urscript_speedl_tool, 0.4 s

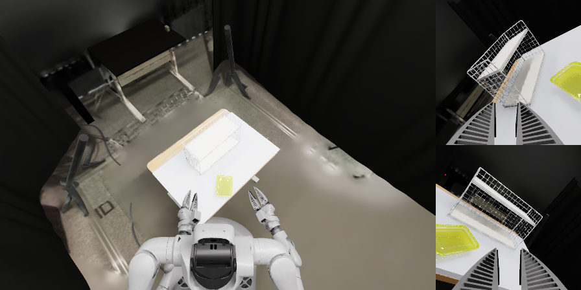R 212 1264 481, -37 15 92, 69 -62 38, 33. L -139 1248 458, 8 27 96, 75 61 -24, 32. Camera 1447, 0 84 54, 100 0 0

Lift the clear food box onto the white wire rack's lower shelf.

speedl(in_tool([-0.021, -0.055, 0.049, 0.23, 0.31, -0.60]), a=5) # right
rq_move(183) # right
speedl(in_tool([0.030, 0.126, 0.025, -0.03, 0.09, 0.56]), a=5) # left
rq_move(183) # left
